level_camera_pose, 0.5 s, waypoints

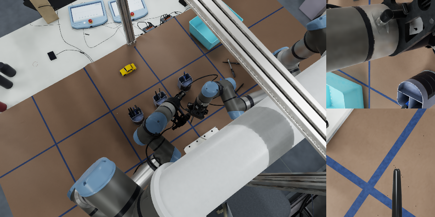R 199 1277 373, -12 98 -14, -92 -6 40, 11. L 86 999 391, 37 67 65, -59 70 -39, 32. Camera 1361, 0 95 30, 100 0 0
R550819343488598486408494540011 L522750348537567565441570461032

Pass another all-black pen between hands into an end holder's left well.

R538777359454581464433495574000 L522750348537567565441571461032
